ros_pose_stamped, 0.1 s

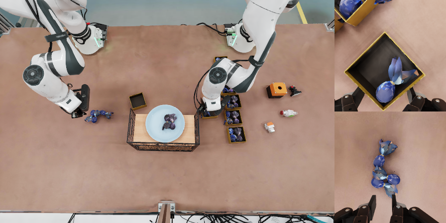R 513 -428 117, 0 0 -100, 99 12 0, 30. L 461 227 16, 0 3 -100, 79 -62 -2, 75. Camera 825 29 934, -35 -2 -94, 0 100 -2
right_pose: {position: {x: 0.5132, y: -0.4277, z: 0.1167}, orientation: {x: -0.662, y: -0.749, z: 0.001, w: 0.001}}
right_gripper: {position: 0.0301}
left_pose: {position: {x: 0.4612, y: 0.2271, z: 0.0157}, orientation: {x: -0.899, y: -0.438, z: -0.008, w: 0.013}}
left_gripper: {position: 0.0750}

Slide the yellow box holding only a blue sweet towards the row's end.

right_pose: {position: {x: 0.5130, y: -0.4277, z: 0.1167}, orientation: {x: -0.662, y: -0.749, z: 0.001, w: 0.001}}
right_gripper: {position: 0.0296}
left_pose: {position: {x: 0.5199, y: 0.2306, z: 0.0110}, orientation: {x: -0.891, y: -0.453, z: -0.002, w: 0.000}}
left_gripper: {position: 0.0748}
